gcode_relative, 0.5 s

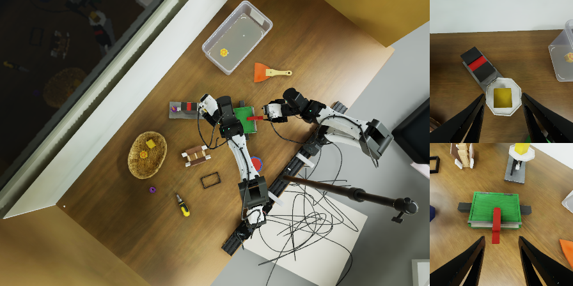R 270 -151 103, 53 50 -68, 73 -68 7, 49. L 484 -1 145, 68 -3 -73, -3 -100 1, 53. Camera 314 157 1424, 4 -5 -100, -77 -64 0

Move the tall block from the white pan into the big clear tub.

T1 G91 G1 X5.2 Y6.0 Z6.0 A-0.1 B0.7 C-1.2 S49.7
T2 G91 G1 X1.3 Y7.3 Z10.4 A-0.4 B-0.2 C0.9 S54.2
